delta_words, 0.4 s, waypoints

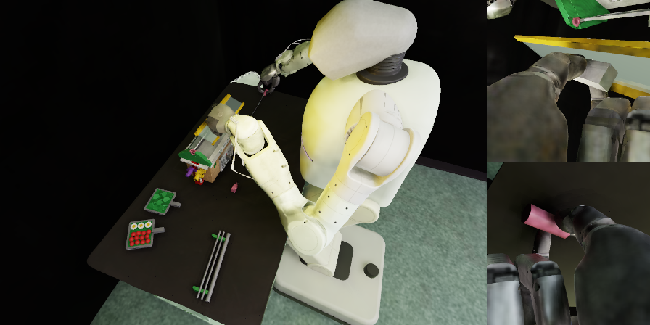R 125 850 1259, -10 99 -12, 90 3 -43, 14, tips -29 -86 195, -26 -104 196, -15 -76 100, 4 -80 92, 22 -87 79. L -70 594 729, -2 71 70, -91 -31 28, 12, tips -30 94 190, -30 113 190, -12 79 98, 5 80 91, 24 86 80. Camera 863, 0 76 65, 100 0 0

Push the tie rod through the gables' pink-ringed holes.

R left 4 up 37 near 2 tipaway 0 close 14l500500500 L close 12t500500500i500500500m500500500r500500500
